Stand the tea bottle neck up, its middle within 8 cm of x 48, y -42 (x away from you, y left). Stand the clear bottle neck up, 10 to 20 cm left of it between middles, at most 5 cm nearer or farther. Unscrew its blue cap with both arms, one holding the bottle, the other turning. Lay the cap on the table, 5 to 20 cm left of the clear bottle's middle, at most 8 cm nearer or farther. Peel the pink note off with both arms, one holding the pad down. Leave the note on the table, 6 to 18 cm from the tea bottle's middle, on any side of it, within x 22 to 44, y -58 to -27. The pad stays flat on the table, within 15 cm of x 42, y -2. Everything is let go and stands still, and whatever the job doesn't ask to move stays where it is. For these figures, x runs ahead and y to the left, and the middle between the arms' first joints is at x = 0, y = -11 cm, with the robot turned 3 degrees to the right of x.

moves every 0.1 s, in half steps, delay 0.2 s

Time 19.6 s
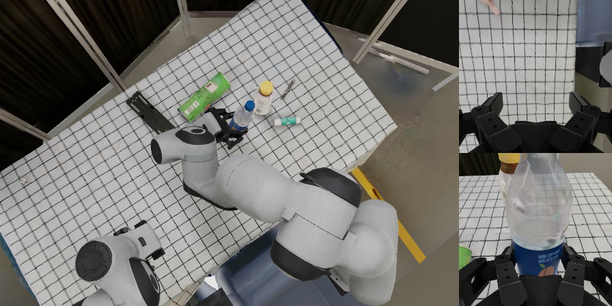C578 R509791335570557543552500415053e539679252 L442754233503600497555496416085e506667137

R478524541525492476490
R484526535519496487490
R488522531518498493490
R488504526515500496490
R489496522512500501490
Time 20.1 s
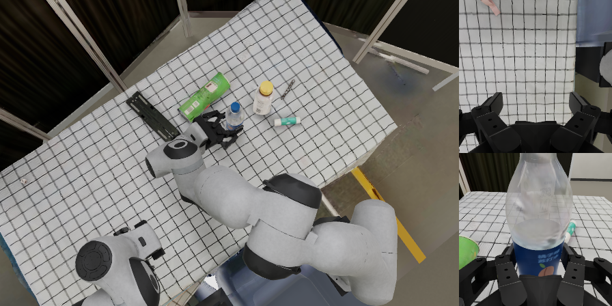C578 R506800339576536555559497420053e526692251 L442754233503600497555496416085e506667137

R490496520509500504490
R492496521508500506490
R492496521508500506490
R492496521508500506490
R492496521508500506490
R492496521508500506490
R495496511505500504531
R497496500500500500531
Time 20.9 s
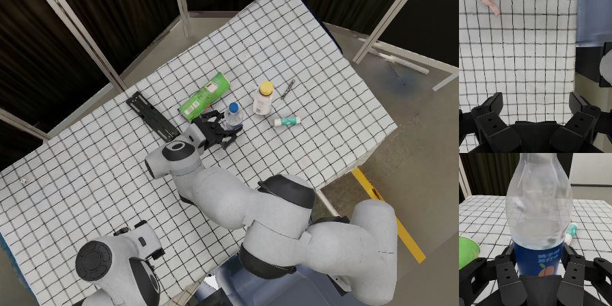C578 R505800339576534555559497419053e524694251 L442754233503600497555496416085e506667137

R497496500500500500531
R499492502500500500524
R487474498502502504515
R473458493502504507506
R457436481499510514500
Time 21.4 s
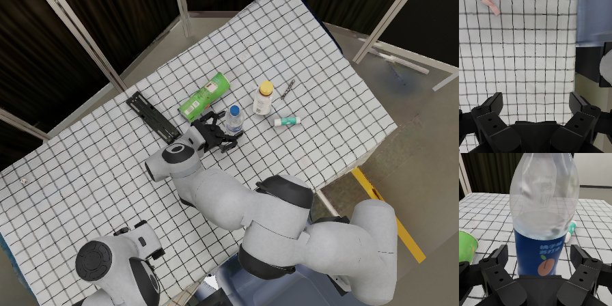C578 R505802338576534555560496420082e524695250 L442754233503600497555496416085e506667137

R442418470499514522500
R449404475495520534500 L510508517504500495500
R462396487494526542500 L518514533507500490500
R484392501490534555500 L534528565514498481500
R502388514486540564500 L545542590519498474500
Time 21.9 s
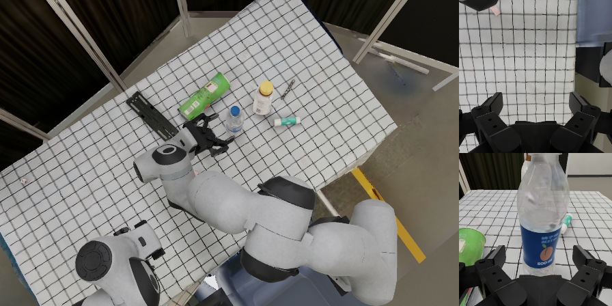C578 R496795332575544550555501416085e527691250 L443754234503600498555496417085e504666138

R512388524485542571500 L559558620523498465500
R517390527486544577500 L566568637525500459500
R522394524485544578467 L570574648527500456500
R528400516485544578467 L570576655529500454500
R535404510486542577471 L566574660529500454500
